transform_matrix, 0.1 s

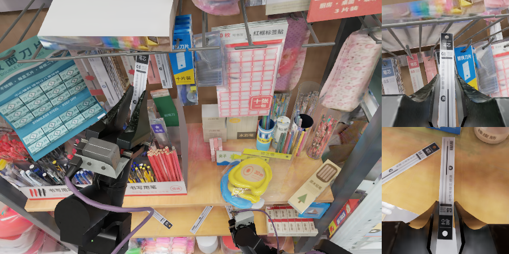R 239 -11 49, 84 37 -40, 40 -92 0, 21. L 215 170 710, 66 -27 71, -19 -96 -19, 21. Camera -128 10 1065, 61 13 -78, 8 -99 -10
right matrix: 0.365 0.399 0.841 0.239 0.160 -0.917 0.365 -0.011 0.917 0.002 -0.398 0.049; gripper: 0.021
left matrix: -0.730 -0.195 0.655 0.215 0.014 -0.963 -0.270 0.170 0.683 -0.188 0.705 0.710; gripper: 0.021

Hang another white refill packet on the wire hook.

right matrix: 0.389 0.392 0.834 0.232 0.189 -0.920 0.345 -0.021 0.902 0.023 -0.431 0.045; gripper: 0.010
left matrix: -0.730 -0.195 0.655 0.214 0.014 -0.963 -0.270 0.170 0.683 -0.188 0.706 0.710; gripper: 0.010
